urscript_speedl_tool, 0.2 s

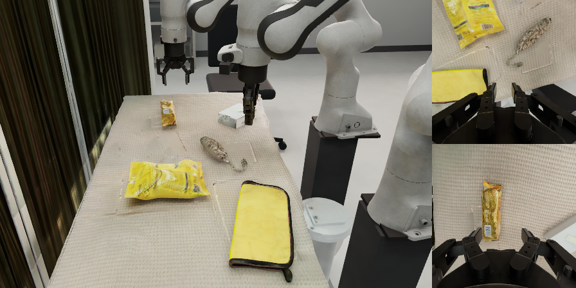R -151 491 1328, -1 100 -1, 98 2 19, 72. L 93 436 917, 0 100 4, 22 -4 98, 29. Camera 641, 0 50 87, 100 0 0

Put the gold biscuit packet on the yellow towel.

speedl(in_tool([-0.025, -0.027, 0.001, -0.01, 0.01, 0.00]), a=5) # right
rq_move(38) # right
speedl(in_tool([-0.047, -0.099, -0.023, 0.03, 0.00, 0.02]), a=5) # left
rq_move(168) # left
